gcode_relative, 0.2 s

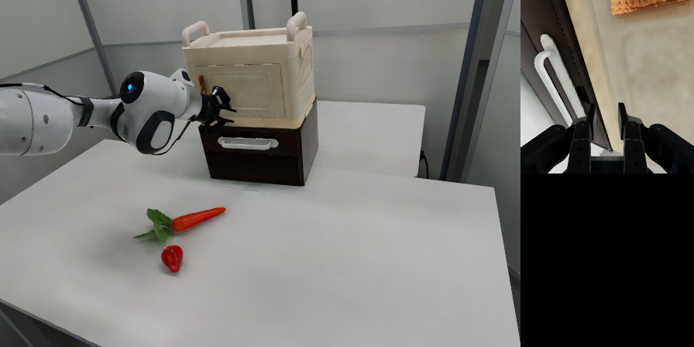R 850 47 274, 84 -3 -55, 54 -10 84, 29. Camera 130 -555 667, 68 49 -55, 52 -85 -13

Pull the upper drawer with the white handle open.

G91 G1 X-0.7 Y-7.6 Z-24.9 A-3.1 B0.4 C2.4 S28.9
